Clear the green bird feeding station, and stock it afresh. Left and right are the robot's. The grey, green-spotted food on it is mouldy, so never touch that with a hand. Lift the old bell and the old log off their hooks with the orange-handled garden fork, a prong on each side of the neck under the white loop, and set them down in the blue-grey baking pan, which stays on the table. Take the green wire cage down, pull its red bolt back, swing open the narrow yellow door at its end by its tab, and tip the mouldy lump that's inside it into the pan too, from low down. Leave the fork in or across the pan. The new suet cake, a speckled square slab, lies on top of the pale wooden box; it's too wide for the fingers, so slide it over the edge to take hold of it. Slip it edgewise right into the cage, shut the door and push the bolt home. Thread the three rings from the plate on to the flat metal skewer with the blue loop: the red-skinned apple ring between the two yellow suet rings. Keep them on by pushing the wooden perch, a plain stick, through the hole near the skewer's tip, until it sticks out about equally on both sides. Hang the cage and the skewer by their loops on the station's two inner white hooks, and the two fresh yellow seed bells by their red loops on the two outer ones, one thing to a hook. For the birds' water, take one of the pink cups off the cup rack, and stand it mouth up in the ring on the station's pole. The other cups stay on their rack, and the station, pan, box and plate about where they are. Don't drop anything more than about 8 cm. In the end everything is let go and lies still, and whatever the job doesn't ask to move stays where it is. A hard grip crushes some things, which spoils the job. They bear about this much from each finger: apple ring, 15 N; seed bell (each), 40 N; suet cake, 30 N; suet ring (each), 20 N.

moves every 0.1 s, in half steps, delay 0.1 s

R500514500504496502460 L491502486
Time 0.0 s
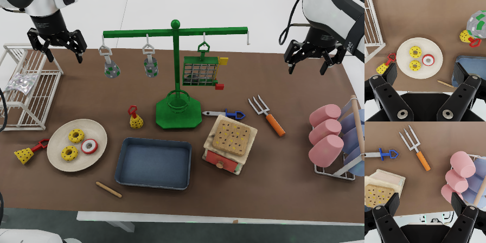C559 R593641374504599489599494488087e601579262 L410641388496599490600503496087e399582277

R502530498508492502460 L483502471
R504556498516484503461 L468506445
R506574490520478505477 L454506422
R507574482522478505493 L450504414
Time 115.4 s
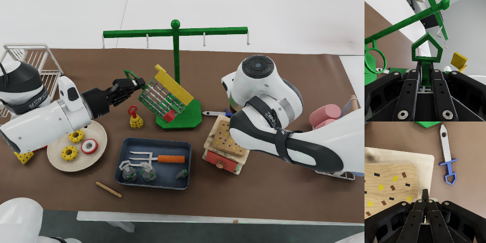C559 R548687361507598519535480592000e599578253 L472637365577516561536409479013e324632280

R490506462
R488504456
R490498452
R492494454
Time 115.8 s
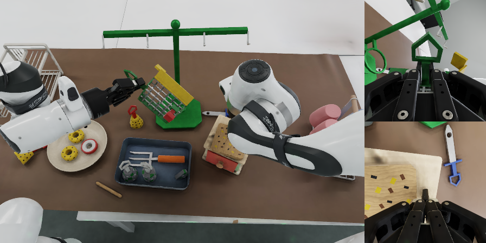C559 R546688358507598518535481592000e599578252 L472637365577516561536409479013e324632280

R494492452
R494494454
R494494454
R496494462
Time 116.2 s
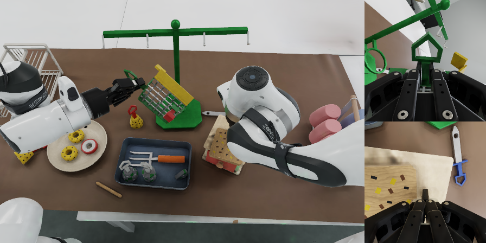C559 R544688354507598519535480592000e600578250 L472637365577516561536409479013e324632280

R498494466
R501494474
R503494480
R505488486
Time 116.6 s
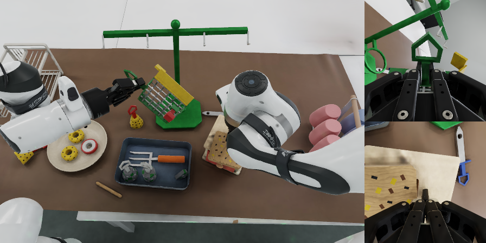C559 R543688351507598519534480592000e601578248 L472637365577516561536409480013e324632280

R505482488
R505458486500500498500
R503438484498500496500
R498416462495502486540
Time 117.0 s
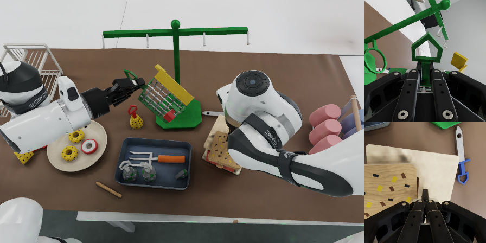C559 R544686350507598519534479592000e601578246 L472637365577516561536409480013e324632280

R489402444493502480540
R485410427495504470540
R484422419496504466527
R491442430498504466514
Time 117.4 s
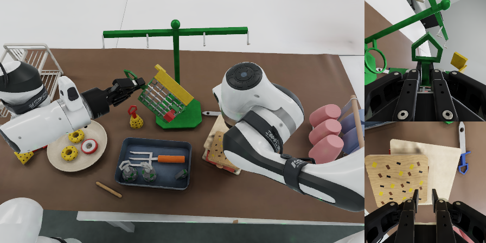C559 R543675341517597516534479592033e603578240 L472637365577516561536409480013e324632280

R501446434504504462500
R509444434508504458500
R513442435516504455500
R513440437522502455500
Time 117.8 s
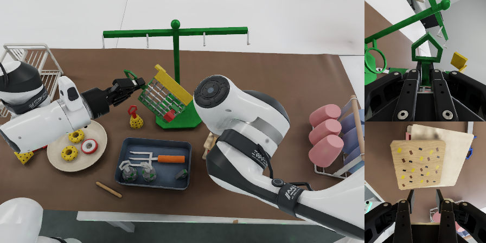C559 R542668329536592516531472591040e602579237 L472637365577516561536409480013e324632280

R514446447528500457500
R516452453532498459500
R514462463536496462500
R513470471539496466500
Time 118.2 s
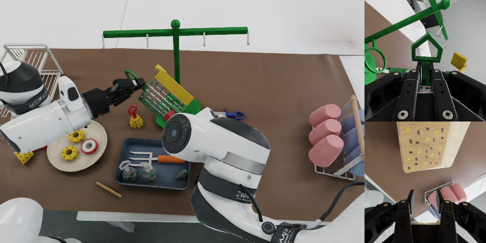C559 R543662320555579528524454586040e601579234 L472637365577516561535409480013e324632281

R513484477541492470500
R511494481543490472500
R509504484545488476500
R505508486545488478500
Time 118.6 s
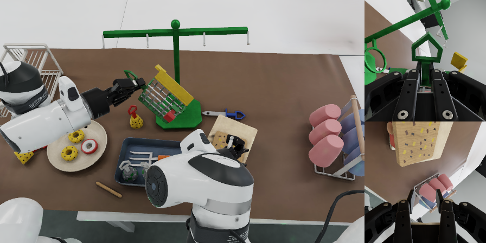C559 R544661316563563544513435575040e600580232 L472637365577517561535409480013e324632281

R499514488547486482500
R494518490547484486500
R484528493548482488500
R478534493548480492500
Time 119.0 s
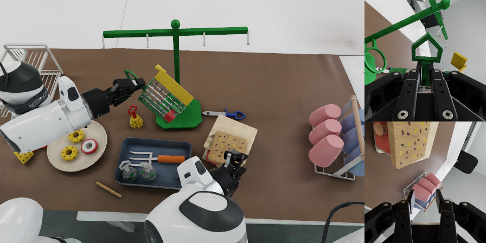C559 R543663313564546562504418557040e599580230 L472637365577516561535409480013e324632281

R470542493546478494500
R466546492544476496500
R461548490542476498500
R457548488542476500500
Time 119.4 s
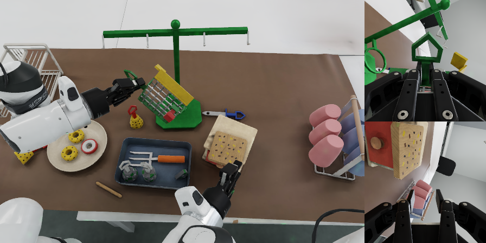C559 R539668311556528578497406535040e594580232 L472637365577516561535409480013e324632281

R453552486540474504500
R449556484538474506500
R454560490532476509500
R456564494528478509500
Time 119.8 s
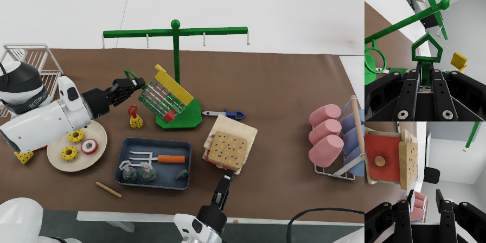C559 R534674308544510589497401512040e584580243 L472637365577516561535409479013e324632281

R468562507520484505500
R479556517512488503500
R487542519506494500500
R493526522
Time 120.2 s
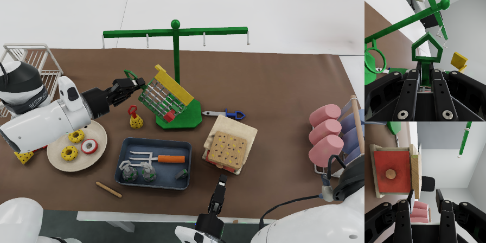C559 R531682309535501594500400501040e573584258 L472637365577516561535409479013e324632281

R495514522
R495510520
R497510520
R499512518
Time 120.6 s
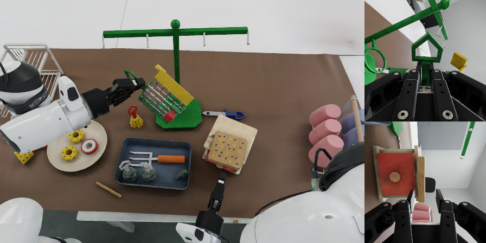C559 R531685311535501594500400501040e570586262 L472637365577516561535409479013e324632281

R499514520
R501516520
R501516518
R501514514
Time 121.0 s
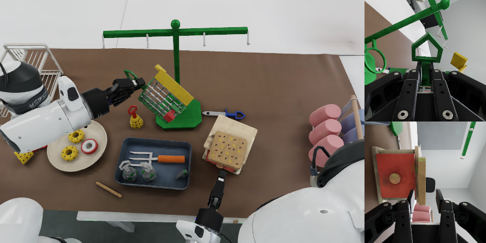C559 R531686313535500594500400500040e570586264 L472637365577516561535409479013e324632281

R501512512
R498508510
R498508508
R498508508
R498508508
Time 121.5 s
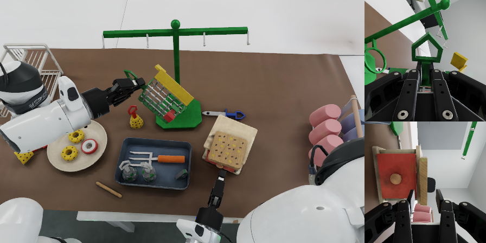C559 R531686314535501594500400500040e569587264 L472637365577516561535409479013e324632281

R500506508
R500504506
hold
hold
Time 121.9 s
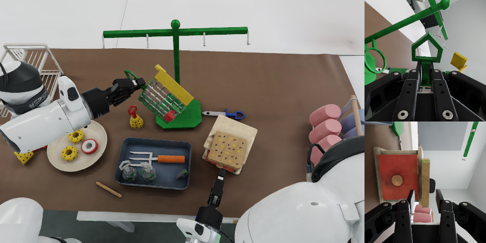C559 R531687315534500594500400500040e568587266 L472637365577516561535409479013e324632281

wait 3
R500498504
R500498508
R503498518500504502500
R507498526
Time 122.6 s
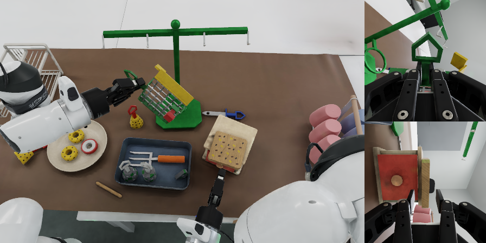C559 R531687315534500594499400500040e568587266 L472637365577516561535409480013e324632281

R509500532
R510500536
R512502536
R512504536
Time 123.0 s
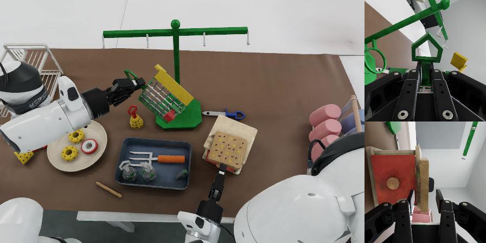C559 R533687319536498593500400499040e569587267 L472637365577516561535409480013e324632281

R514502533
R513500531
R513498525
R511496520
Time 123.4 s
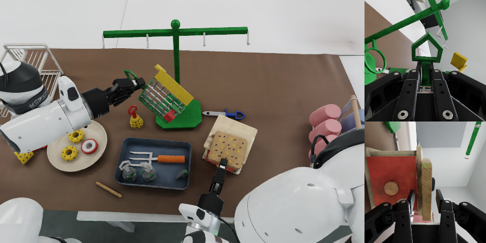C559 R534688324537499593500400499040e570588269 L472637365577516561535409480013e324632281

R509494514
R506492508
R504490504
R504490504
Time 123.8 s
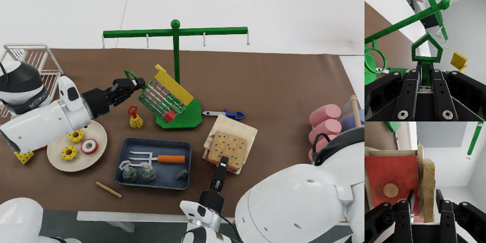C559 R535688326537499593500400499040e570588270 L472637365577516561535409480013e324632281

R504490504498496500476
R504490504498496500476
R504488504498498498477
R502490502498498498492
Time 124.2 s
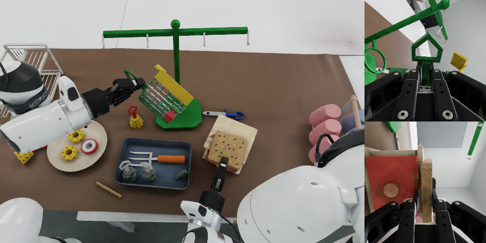C559 R535688326536500593501400499021e571587268 L472637365577516561535409480013e324632281

hold
hold
hold
hold
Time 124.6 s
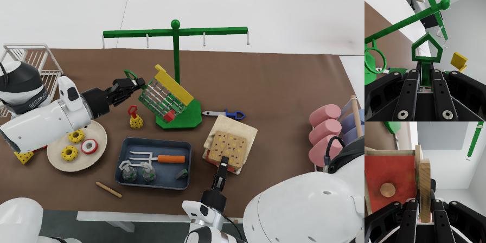C559 R535687326535501594501400500017e573585265 L472637365577516561535409480013e324632281

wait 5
R500496500
R500490500
R500476500
R500464498
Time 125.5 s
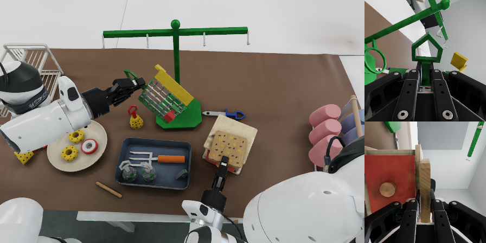C559 R535687327535500594499400501017e573585265 L472637365577516561535409480013e324632281

R498448496
R498436494
R500438492
R502446490
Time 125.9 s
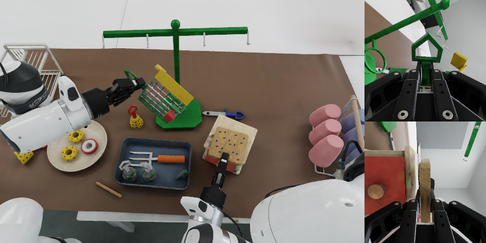C559 R535682328536500593499400501017e576583260 L472637365577516561535409480013e324632281

R506464490
R510482490
R512494489
R510502490
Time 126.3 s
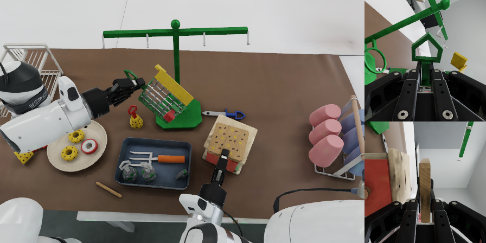C559 R534676327536500593500400500017e581581253 L472637365577516561535409480013e324632281

R508502490
R506500492
R504496496
R502496498
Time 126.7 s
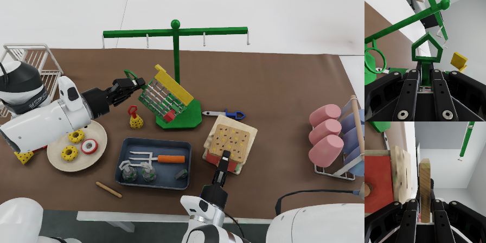C559 R535676326536501593499400501017e581581252 L472637365577516561535409480013e324632281

hold
hold
hold
hold
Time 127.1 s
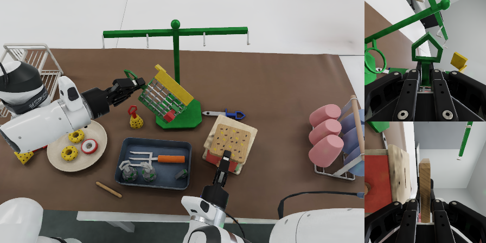C559 R535675326536500593500400500017e582580250 L472637365577516561535409480013e324632281

hold
R498488500496500504500
R498474502492500508500
R496436502483498517500
R494400504477494521500
R494362506471492527500
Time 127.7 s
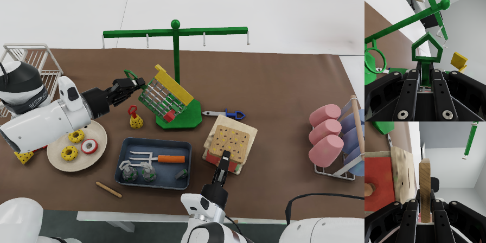C559 R534675326536510593506401508017e587580242 L472637365577516561535409480013e324632281

R496336502471490531500
R498332496469488533500
R498342492465486534500
R496358496463488534500
